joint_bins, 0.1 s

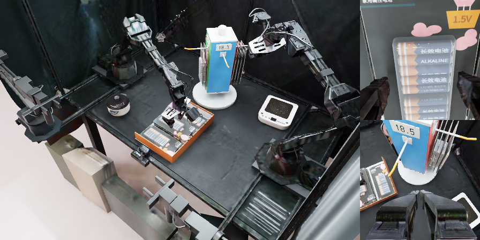R joints -27 -31 14 2 71 0, 131 -190 355, 23 55 -81, 92 -40 -1, 0. L joints -14 33 -12 0 69 -14, -121 -3 57, 0 2 -100, -100 -3 -1, 55. Camera -758 -557 963, 53 44 -73, 64 -77 0

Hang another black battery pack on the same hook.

128 128 128 128 128 128 0 128 129 129 128 126 128 255
